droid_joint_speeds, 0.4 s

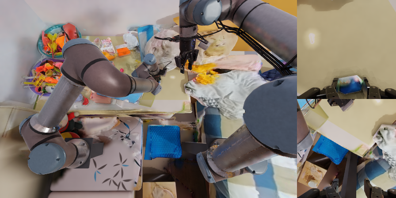R joints 103 -69 84 -73 -93 -198, 438 -201 378, -52 -18 -84, 49 -86 -12, 50. L joints 41 -30 85 -156 -103 -120, 548 -85 18, -3 -28 -96, -94 33 -6, 47. Camera 73 16 942, 32 -1 -95, 0 -100 1

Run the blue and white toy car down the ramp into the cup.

[0.00, 0.00, 0.00, 0.00, 0.00, 0.00, 0.43, 0.00, -0.08, 0.03, 0.05, 0.00, 0.00, 0.92]
